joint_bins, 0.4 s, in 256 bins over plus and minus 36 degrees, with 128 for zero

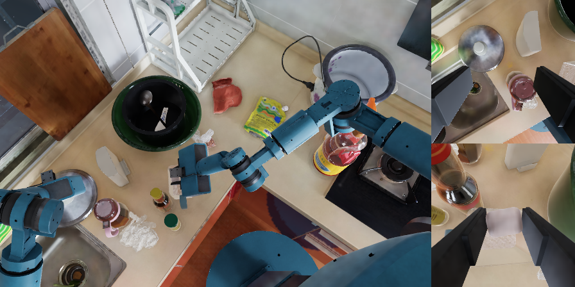R joints 163 -96 -17 78 44 -48 -139, 506 90 134, 39 44 -81, 87 -46 16, 35. L joints -133 -75 127 -106 -32 110 -33, 588 357 283, 33 -7 -94, -22 -98 0, 63. Camera 207 139 1074, 32 -22 -92, -56 -83 0

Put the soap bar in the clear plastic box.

127 109 117 85 175 126 102 105 128 128 128 128 128 128 128 226
